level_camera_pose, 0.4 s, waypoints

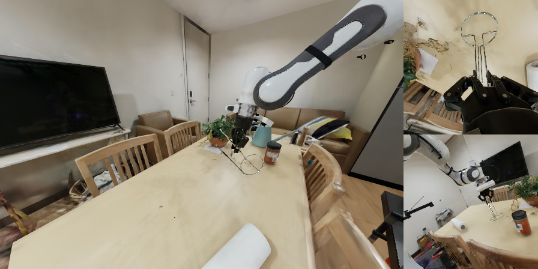R 163 271 491, -15 99 3, 9 4 -99, 34. Camera 438, 0 37 93, 100 1 0
R541568373485599503509504401034

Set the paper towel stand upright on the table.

R549564374453588509490505401000
